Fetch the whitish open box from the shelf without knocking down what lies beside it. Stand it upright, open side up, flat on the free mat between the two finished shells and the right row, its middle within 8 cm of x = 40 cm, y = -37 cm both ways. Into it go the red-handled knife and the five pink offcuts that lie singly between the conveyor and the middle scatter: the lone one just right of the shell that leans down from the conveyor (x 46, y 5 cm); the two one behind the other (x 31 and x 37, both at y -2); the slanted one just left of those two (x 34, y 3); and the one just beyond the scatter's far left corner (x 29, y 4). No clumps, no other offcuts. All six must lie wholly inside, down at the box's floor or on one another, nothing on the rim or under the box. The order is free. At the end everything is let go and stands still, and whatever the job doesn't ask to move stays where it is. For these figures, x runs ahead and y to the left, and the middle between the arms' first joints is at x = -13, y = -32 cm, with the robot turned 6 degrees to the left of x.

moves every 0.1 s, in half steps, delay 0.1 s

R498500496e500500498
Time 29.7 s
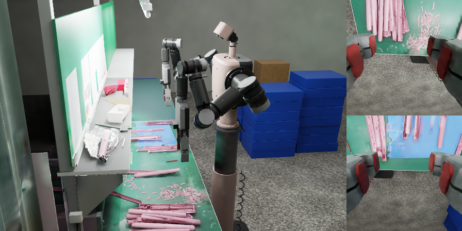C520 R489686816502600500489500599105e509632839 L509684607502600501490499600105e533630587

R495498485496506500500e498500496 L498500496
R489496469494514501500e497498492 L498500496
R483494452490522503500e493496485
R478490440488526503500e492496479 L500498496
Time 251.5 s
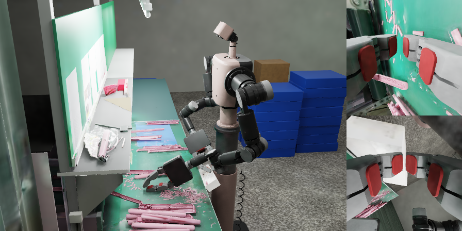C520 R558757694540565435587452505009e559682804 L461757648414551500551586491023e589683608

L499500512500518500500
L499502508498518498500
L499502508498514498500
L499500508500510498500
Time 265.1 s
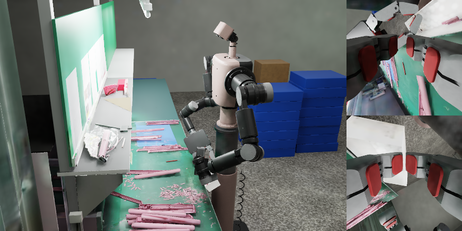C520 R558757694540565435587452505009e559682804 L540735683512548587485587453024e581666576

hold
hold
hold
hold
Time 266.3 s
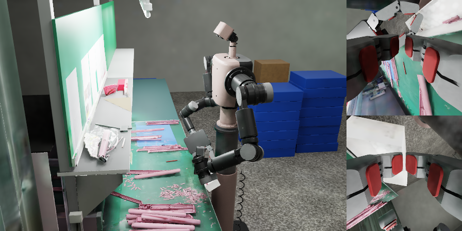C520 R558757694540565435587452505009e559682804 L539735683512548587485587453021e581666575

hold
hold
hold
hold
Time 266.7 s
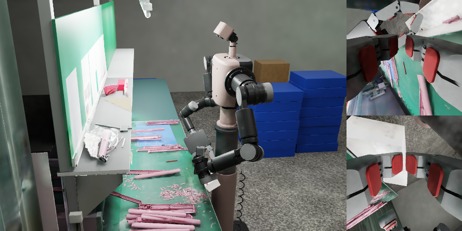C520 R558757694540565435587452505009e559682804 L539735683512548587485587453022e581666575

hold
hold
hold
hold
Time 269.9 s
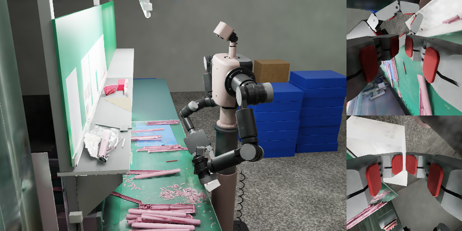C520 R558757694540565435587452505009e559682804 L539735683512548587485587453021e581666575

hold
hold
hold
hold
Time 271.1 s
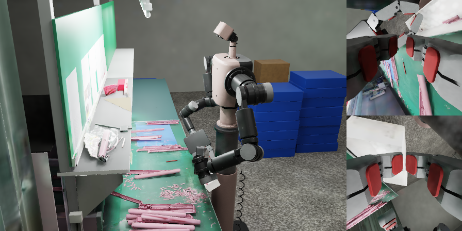C520 R558757694540565435587452505009e559682804 L539735683512548587485587453023e581666575

hold
hold
hold
hold
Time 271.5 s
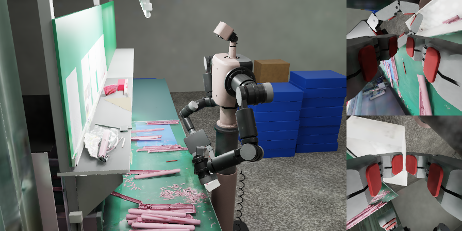C520 R558757694540565435587452505009e559682804 L539735683512548587485587453024e581666575

hold
hold
hold
hold
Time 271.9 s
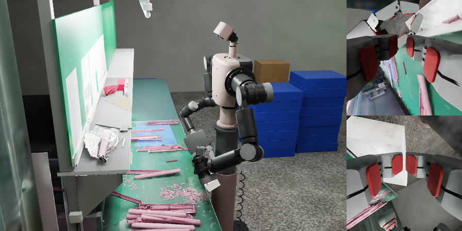C520 R558757694540565435587452505009e559682804 L539735683512548587485587453024e581666575

hold
hold
hold
hold
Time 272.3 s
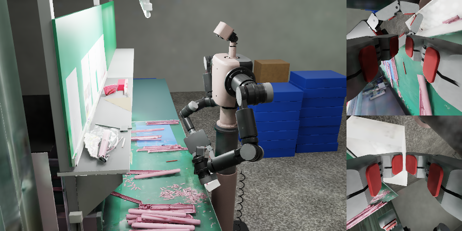C520 R558757694540565435587452505009e559682804 L539735683512548587485587453023e581666575

hold
hold
hold
hold
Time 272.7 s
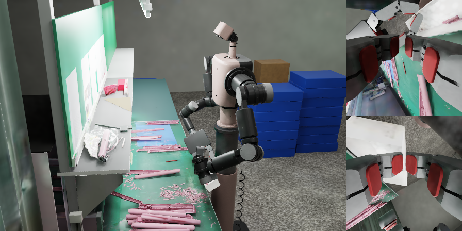C520 R558757694540565435587452505009e559682804 L539735683512548587485587453022e581666575

hold
hold
hold
hold
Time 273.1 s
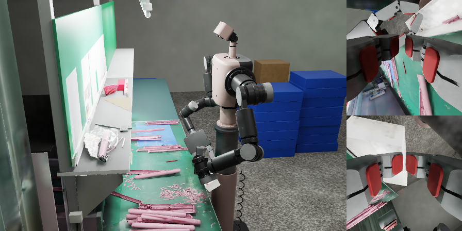C520 R558757694540565435587452505009e559682804 L539735683512548587485587453020e581666575

hold
hold
hold
hold
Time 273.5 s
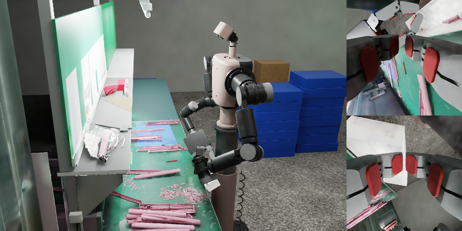C520 R558757694540565435587452505009e559682804 L539735683512548587485587453021e581666575

hold
hold
hold
hold
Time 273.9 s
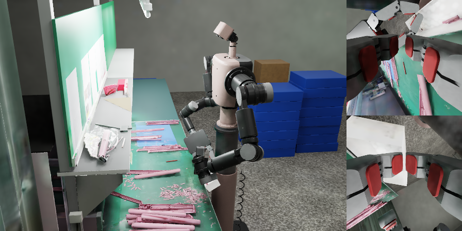C520 R558757694540565435587452505009e559682804 L539735683512548587485587453022e581666575

L496500502e498500500
L485500507500498502500e496502502
L469498513502492504500e500504504
L452496519503488506500e499506506
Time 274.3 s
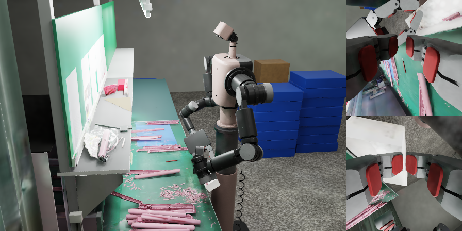C520 R558757694540565435587452505009e559682804 L536735683510549587485587453022e580666576

L440494522503486506500e497508510
L425490525503482506500e495508512
L411488528503476506500e497510512
L401486527505474509500e496512516
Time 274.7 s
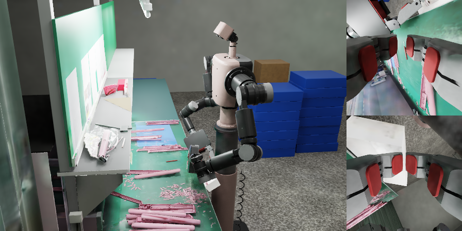C520 R558757694540565435587452505009e559682804 L521733688496547588487587453023e579668578

L391480524505472509500e494512518
L384476519505470507500e492512519
L376472514507466507500e492514521
L373470506509464507500e494514522
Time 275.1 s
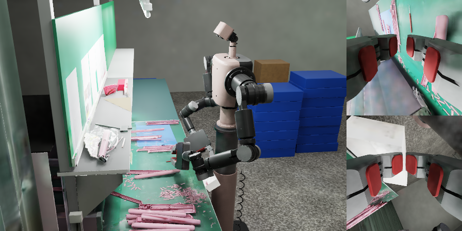C520 R558757694540565435587452505009e559682804 L496729692473543586492588454024e578671582

L374470496508462505500e492514523
L371470485508460503500e492514525
L374468476510458503500e491514527
L381472464508458501500e491514527
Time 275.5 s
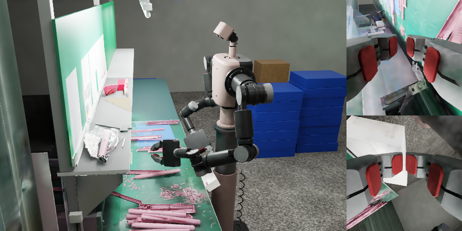C520 R558757694540565435587452505009e559682804 L467723690446536576503591459024e576674587

L390476455508458499500e489514529
L395480444508456497500e489512531
L407488439511456495500e489512531
L418494432509456495500e491512531
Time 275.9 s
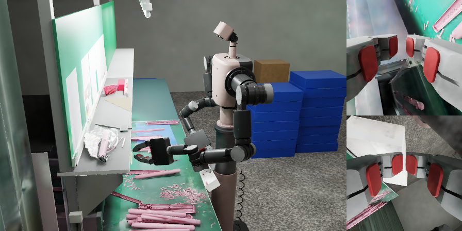C520 R558757694540565435587452505009e559682804 L442719678424534556518593468024e574676594

L435504427509456491500e487508529
L449512423507458489500e489508531
L461516422507458487500e489508533
L479524428507460487500e489506533
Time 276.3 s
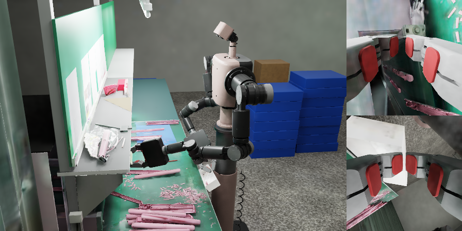C520 R558757694540565435587452505009e559682804 L428721660412538529534592482023e572678600

L493528431507462487500e489506531
L502530434506464484500e489504531
L514534439506466482500e489504531
L524536442504468482500e489502529
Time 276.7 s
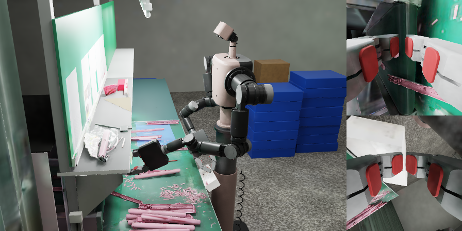C520 R558757694540565435587452505009e559682804 L428728644412548504548588498022e569679607

L531534449504470484500e491502527
L536532457504472484500e492502525
L542532464502476484500e492500523
L543528468502478484500e494500522
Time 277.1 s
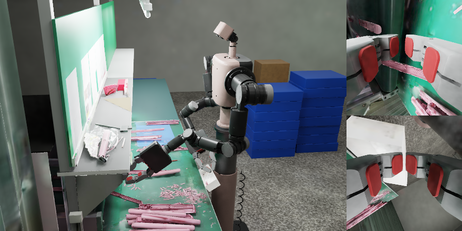C520 R558757694540565435587452505009e559682804 L435736633420559486557581512021e567680613

L543524474501480486500e494500522
L540520480501484488500e494500518
L540518482499486488500e495500514
L533514487499488490500e495498514
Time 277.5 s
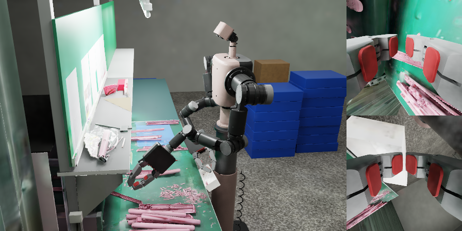C520 R558757694540565435587452505009e559682804 L444740627429566476563575520023e566680617

L525510492501492494500e497500510
L519506494500494496500e499500506
L512504497e497500506
Le500500502
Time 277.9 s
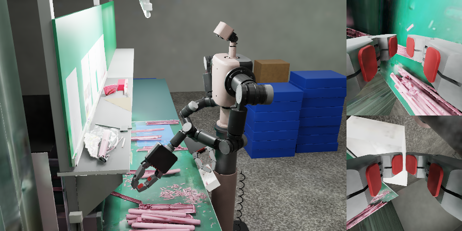C520 R558757694540565435587452505009e559682804 L450742625434570471565572525023e565679619

hold
hold
hold
hold
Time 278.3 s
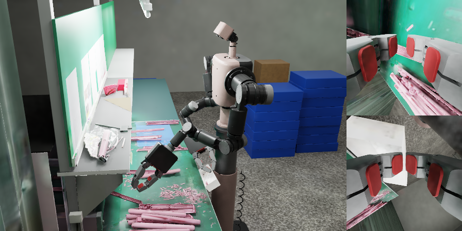C520 R558757694540565435587452505009e559682804 L450742625434570471565572525024e565679619

hold
hold
hold
hold
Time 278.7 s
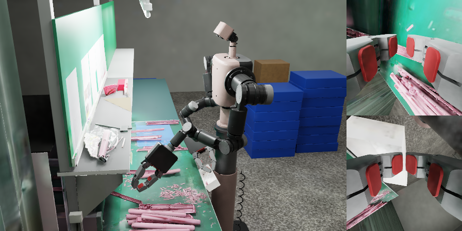C520 R558757694540565435587452505009e559682804 L450742625434570471565572525024e565679619

hold
hold
hold
hold
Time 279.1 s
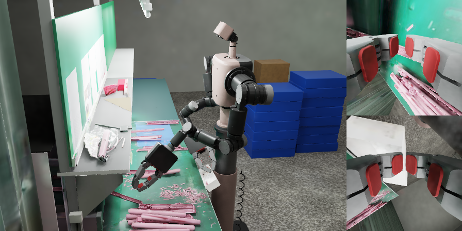C520 R558757694540565435587452505009e559682804 L450742625434570471565572525023e565679619

hold
hold
hold
hold
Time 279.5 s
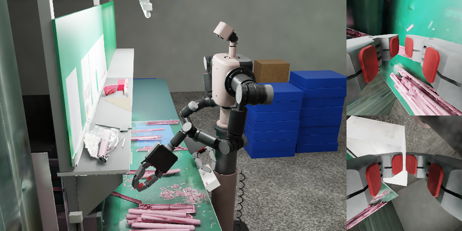C520 R558757694540565435587452505009e559682804 L450742625434570471565572525021e565679619

hold
hold
hold
hold
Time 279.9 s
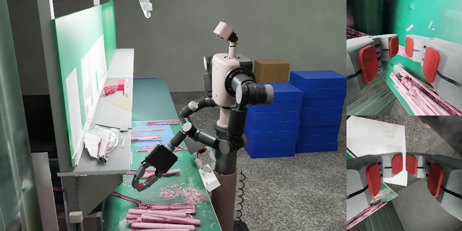C520 R558757694540565435587452505009e559682804 L450742625434570471565572525021e565679619

hold
hold
hold
hold
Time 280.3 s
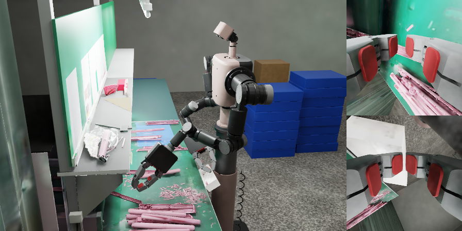C520 R558757694540565435587452505009e559682804 L450742625434570471565572525023e565679619

hold
hold
hold
hold
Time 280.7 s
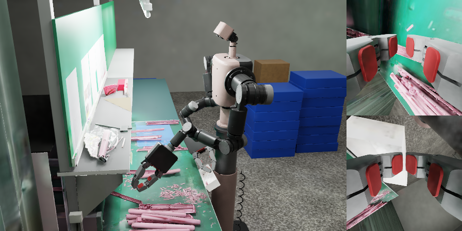C520 R558757694540565435587452505009e559682804 L450742625434570471565572525022e565679619

hold
hold
hold
hold
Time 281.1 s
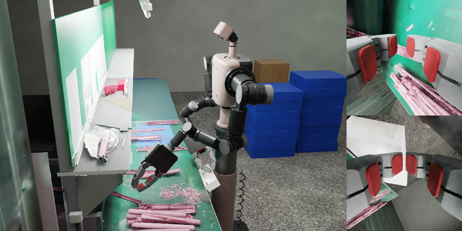C520 R558757694540565435587452505009e559682804 L450742625434570471565572525024e565679619

hold
hold
hold
hold
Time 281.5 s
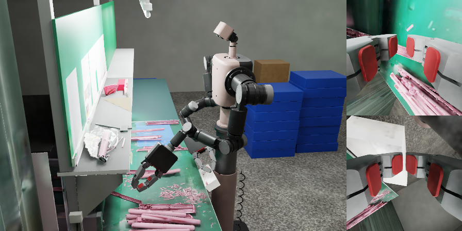C520 R558757694540565435587452505009e559682804 L450742625434570471565572525024e565679619

hold
hold
hold
hold
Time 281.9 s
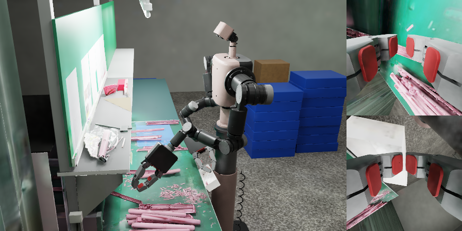C520 R558757694540565435587452505009e559682804 L450742625434570471565572525024e565679619

hold
hold
hold
hold
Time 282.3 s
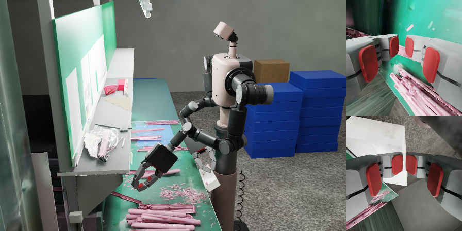C520 R558757694540565435587452505009e559682804 L450742625434570471565572525021e565679619

hold
hold
hold
hold
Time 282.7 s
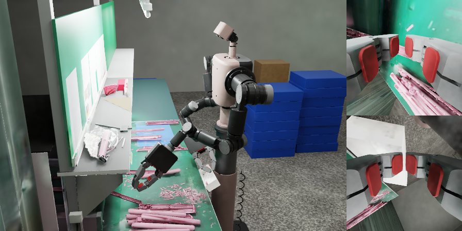C520 R558757694540565435587452505009e559682804 L450742625434570471565572525021e565679619

hold
hold
hold
hold
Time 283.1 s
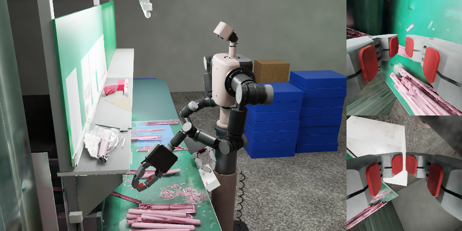C520 R558757694540565435587452505009e559682804 L450742625434570471565572525021e565679619

hold
L488504499500502498505
L476506500500504498500
L472506497500504498500
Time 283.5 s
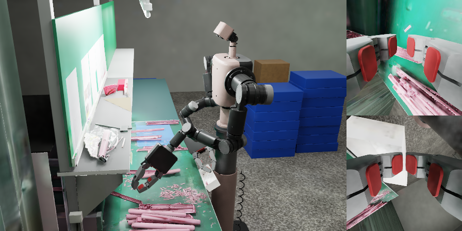C520 R558757694540565435587452505009e559682804 L449744626435571472566571525025e564679619

L474506497500506498500
L472506497500506498505
L472508497500504498500
L474506497500504498500
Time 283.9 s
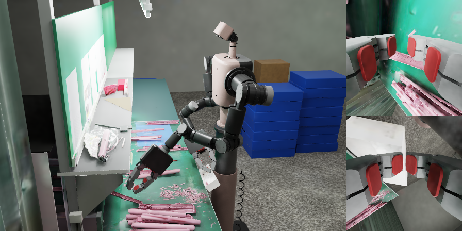C520 R558757694540565435587452505009e559682804 L443745626435572475568570522028e560677618

L478504498500504498500
L478504500500504498506
L476506500500506498509
L474506497
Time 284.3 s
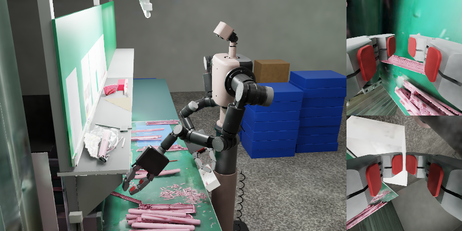C520 R558757694540565435587452505009e559682804 L438746626435573478570568520030e556675617

L472506497500504498500
L472508499500506498505
L474506499502506498500
L474506497502506498500
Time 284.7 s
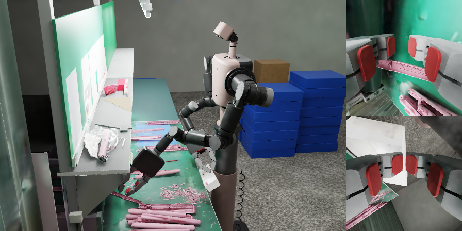C520 R558757694540565435587452505009e559682804 L433748625435574480571568518032e552672616

L480504496
L482508496500502500510
L478514498500504498509
L478516496
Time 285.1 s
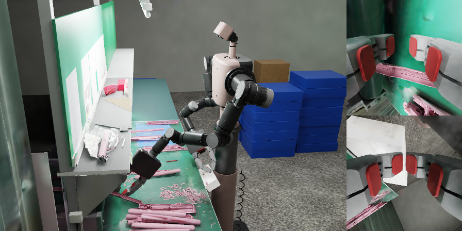C520 R558757694540565435587452505009e559682804 L428750625435574483573567516035e549670616

L480510498500502500505
L494514499500502500507
L502514500
L508514501500498500500
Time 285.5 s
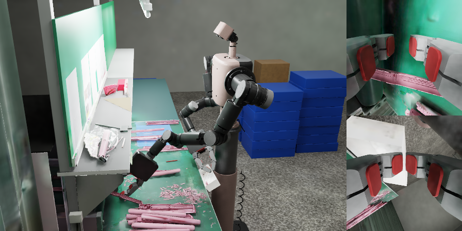C520 R558757694540565435587452505009e559682804 L424753625435575484573566515035e546667616

L512512503500496500506
L519510508500496498500
L525506510500496496500
L523502510
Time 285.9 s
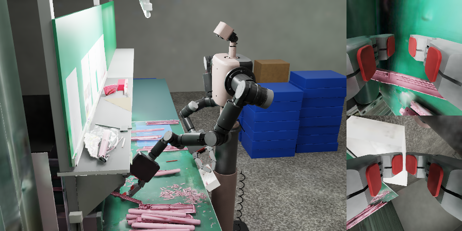C520 R558757694540565435587452505009e559682804 L427755625436575482573566517033e547668618

L523502510500496496505
L525504510500494496500
L525500512502496498500
L517502508
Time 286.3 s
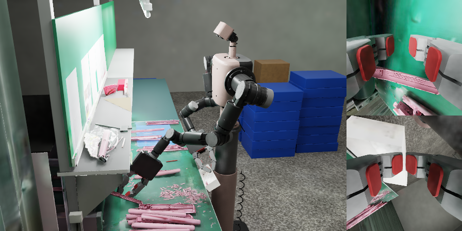C520 R558757694540565435587452505009e559682804 L432755627439577481574564520035e548670620

L515504508500496496500
L521502512500494496500
L523500516502496496500
L515502510
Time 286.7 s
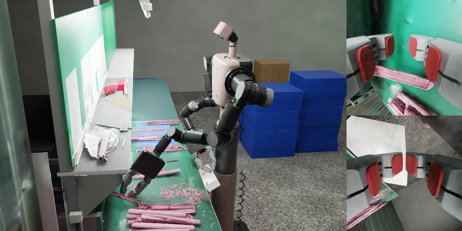C520 R558757694540565435587452505009e559682804 L436755629441578479575562523035e550671622

L515500511500496498500
L521502514500494496500
L520502518502496496500
L513500513
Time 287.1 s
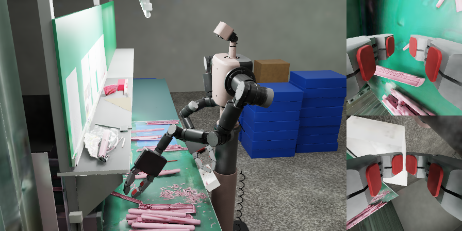C520 R558757694540565435587452505009e559682804 L440755632444580478576560526035e550671624

L513502511500496496500
L517502514502494496500
L517500516502496498500
L515500513500496496500
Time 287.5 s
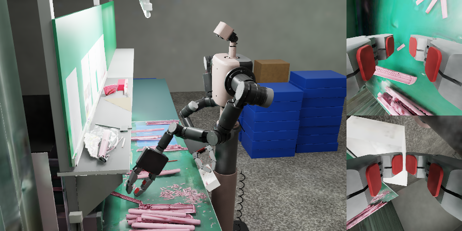C520 R558757694540565435587452505009e559682804 L444756634446581477576558529036e551671627

L509488509500500500494
L502474504499502506500
L504476502497502506506
L504478502498504504496
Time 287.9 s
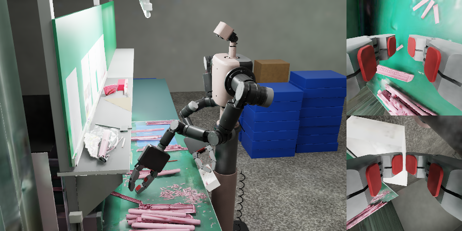C520 R558757694540565435587452505009e559682804 L446752637445581477575559529031e552672628

L500474502498504504493
L500472500497502506500
L502484502
hold
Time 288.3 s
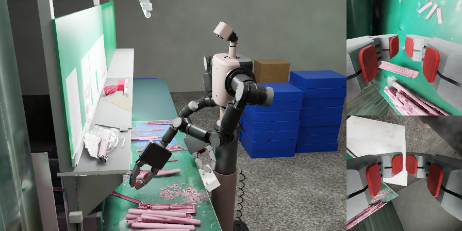C520 R558757694540565435587452505009e559682804 L445747637442578477574562527021e554673627

hold
hold
hold
hold
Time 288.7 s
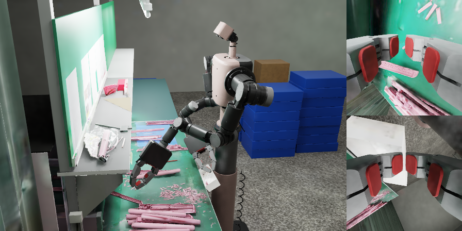C520 R558757694540565435587452505009e559682804 L446747637442578477573562527021e554674627

hold
hold
hold
hold
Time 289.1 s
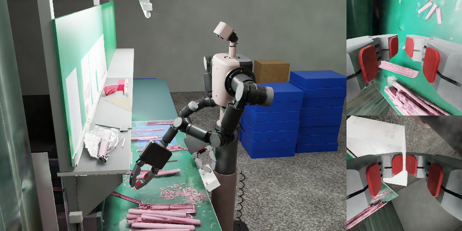C520 R558757694540565435587452505009e559682804 L446747637442578477574562527021e554674627

hold
hold
hold
hold
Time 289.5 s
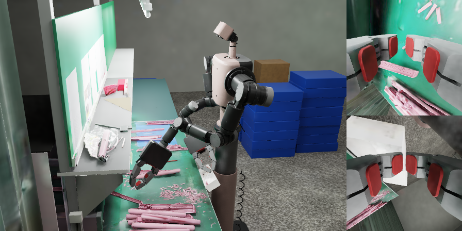C520 R558757694540565435587452505009e559682804 L446747637442578477574562527022e554674627

hold
hold
hold
hold
